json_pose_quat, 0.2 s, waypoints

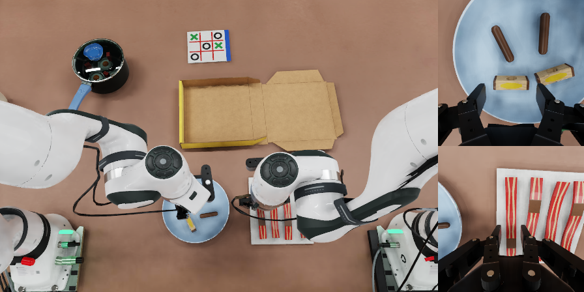R 86 -92 60, 1 -1 -100, 6 -100 1, 34. L 105 133 55, 0 0 -100, -99 -14 0, 65. Camera -108 16 1032, 36 1 -93, 0 -100 -1
{"right": {"position": [0.086, -0.092, 0.060], "rotation": [0.003, 1.000, 0.029, 0.002], "gripper": 0.034}, "left": {"position": [0.105, 0.133, 0.055], "rotation": [0.001, -0.755, 0.656, 0.002], "gripper": 0.065}}

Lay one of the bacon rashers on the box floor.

{"right": {"position": [0.085, -0.092, 0.048], "rotation": [0.003, 1.000, 0.030, 0.001]}, "left": {"rotation": [0.002, -0.756, 0.654, 0.002]}}
